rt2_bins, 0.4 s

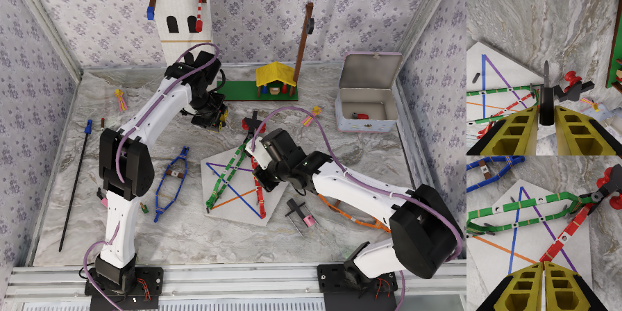R 271 -60 102, 40 42 -82, 73 -69 0, 0. L 414 48 132, 10 -34 -94, 89 -40 23, 15. Camera -152 2 953, 49 1 -87, -1 -100 -2

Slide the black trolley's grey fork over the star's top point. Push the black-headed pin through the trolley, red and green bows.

0 128 127 128 128 128 128 255 129 99 134 82 160 132 255
